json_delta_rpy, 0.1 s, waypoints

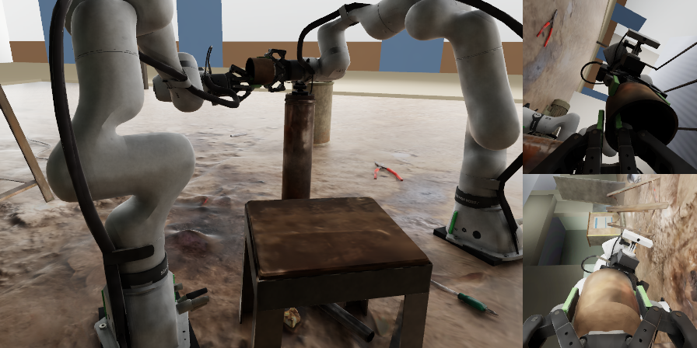R 591 -33 455, 1 100 0, 0 0 -100, 86. L 552 -12 418, -1 -100 1, 43 1 91, 18. Camera -739 523 555, 87 -37 -32, -39 -92 0

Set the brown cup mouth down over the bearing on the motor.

{"right": {"position": {"x": 2.5, "y": -2.7, "z": 1.7}, "rotation": {"roll": -0.1, "pitch": 0.4, "yaw": -0.5}, "grip": 0.49}, "left": {"position": {"x": -0.6, "y": -0.4, "z": -0.7}, "rotation": {"roll": -0.2, "pitch": -0.1, "yaw": 0.1}, "grip": 0.40}}
